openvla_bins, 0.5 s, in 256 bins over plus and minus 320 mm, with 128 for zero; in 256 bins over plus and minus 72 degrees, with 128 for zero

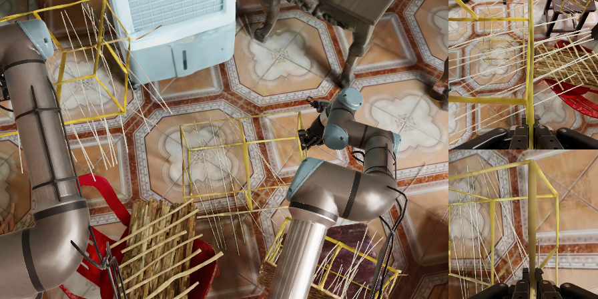R 282 -11 1934, -33 47 82, 94 9 32, 9. L -465 -128 1300, 24 44 86, 7 88 -47, 7. Camera 1936, 0 -48 -88

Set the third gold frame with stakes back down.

133 131 135 128 133 125 98 128 128 128 128 128 128 0
